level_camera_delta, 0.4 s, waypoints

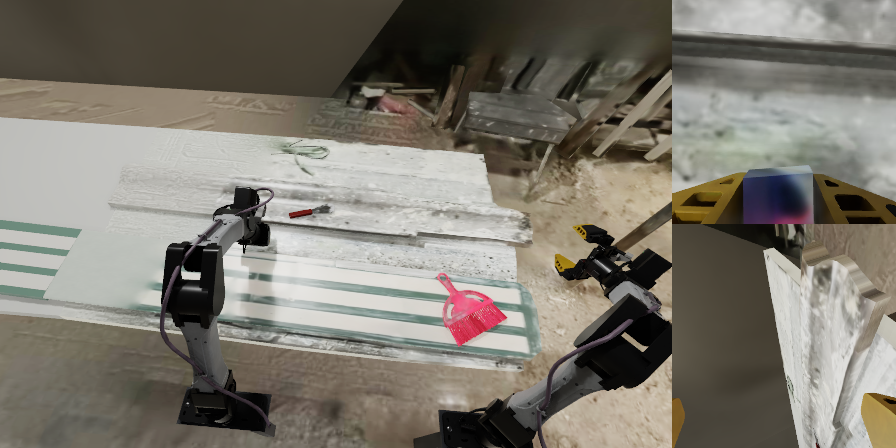R 643 809 492, -27 32 91, -14 92 -37, 90. L -229 919 571, 2 93 38, 100 0 -6, 30. Camera 951, 1 83 56, 100 -1 0

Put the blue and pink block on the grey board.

R497519499499497498499 L508461569508500500470
